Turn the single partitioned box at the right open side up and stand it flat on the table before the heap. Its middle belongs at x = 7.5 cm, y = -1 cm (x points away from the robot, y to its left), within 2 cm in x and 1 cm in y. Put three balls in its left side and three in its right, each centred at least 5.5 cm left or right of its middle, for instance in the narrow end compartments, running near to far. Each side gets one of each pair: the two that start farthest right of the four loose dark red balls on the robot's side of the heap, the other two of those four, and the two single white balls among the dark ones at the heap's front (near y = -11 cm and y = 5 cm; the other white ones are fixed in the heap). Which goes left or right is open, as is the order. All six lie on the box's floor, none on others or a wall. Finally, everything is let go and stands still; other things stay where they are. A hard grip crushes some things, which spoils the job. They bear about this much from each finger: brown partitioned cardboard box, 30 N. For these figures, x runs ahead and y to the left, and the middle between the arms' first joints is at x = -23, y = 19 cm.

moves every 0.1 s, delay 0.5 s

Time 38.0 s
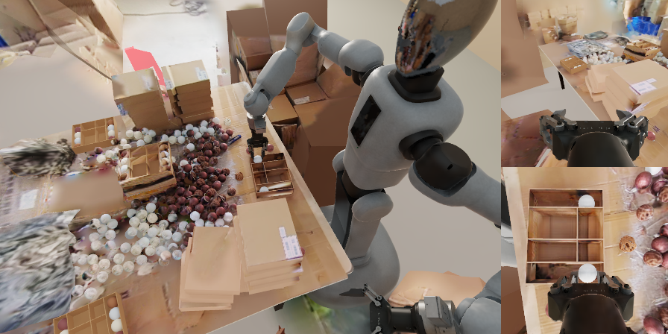C553 R502779468504598481401501485037e551666547 L547704293421560516522502598102e685672319

hold
hold
hold
hold
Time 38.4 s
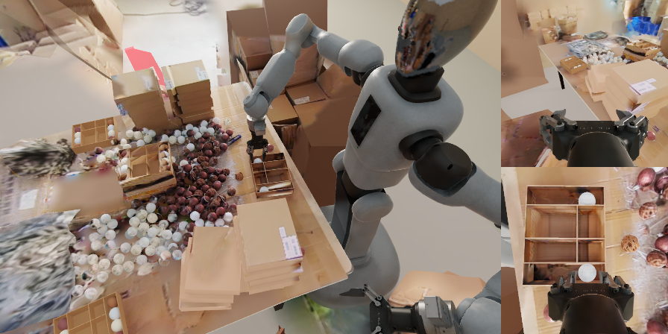C553 R502781468504598480401501485046e551666546 L547704293421560516522502598102e685672319

R500489500
R500479500
R495464504499500501513
R494455508499500501513
R483469526496500501509
R476488542493499501500
R475501552495501500500
R478503547496502500500
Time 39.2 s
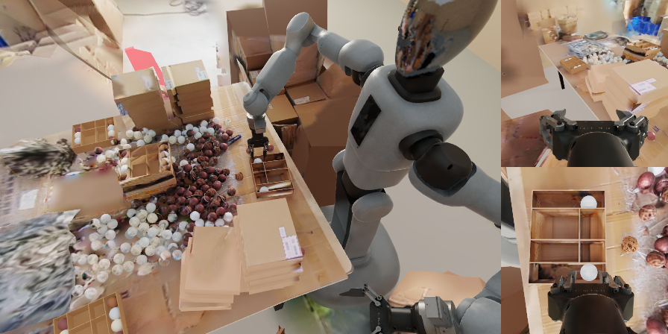C553 R504774469507598480401504485049e553664548 L547704293421560516522502598102e685672319

R484502534496502500500
R488502526498502499500e506505502
R494501513e502505500
R496500505
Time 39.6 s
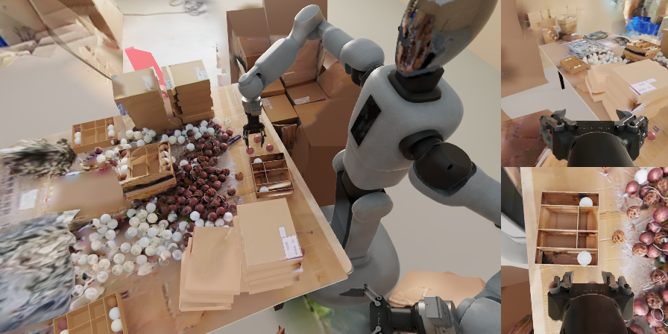C553 R497766482507596473402502482058e560661551 L547704293421560516522502598102e685672319

R499499500
hold
R500515495
R501530490
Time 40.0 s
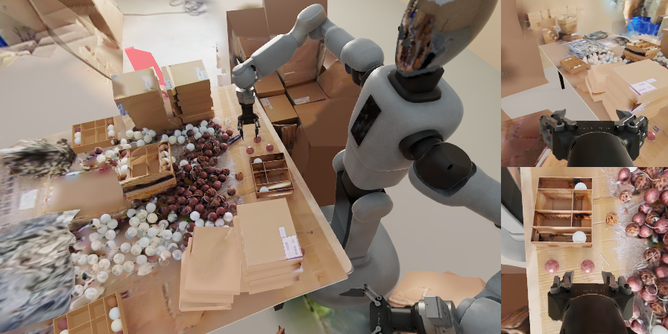C553 R492767492508595469401503483058e562661552 L547704293421560516522502598102e685672319

R505538488
R505537489
R503524494
R502512498
R498504500500500501472
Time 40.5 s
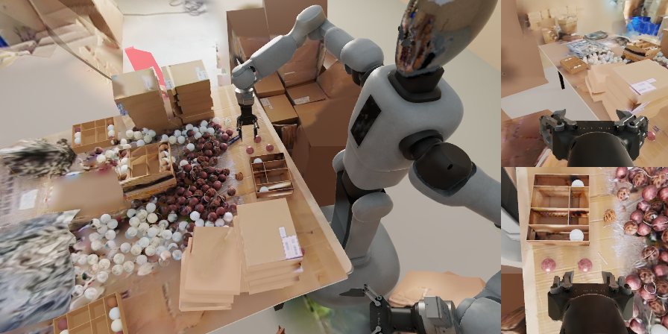C553 R492773490507595469401502483058e560663552 L547704293421560516522502598102e685672319

R499502500500499501472
R500501500500500500481
R500500500500500500494
R500500500500500500494
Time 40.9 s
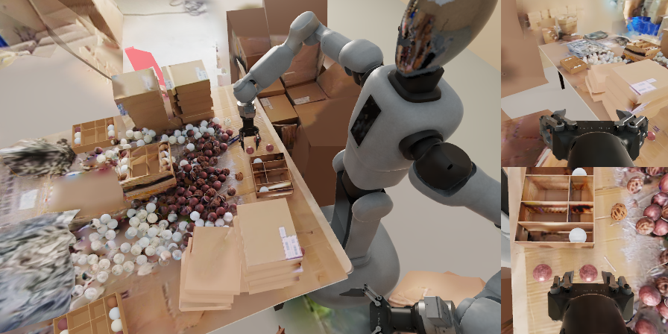C553 R493783487508595469401503483058e556666549 L547704293421560516522502598102e685672319

R500500500500500500494
R500488500500500500504
R500475500
R501458495
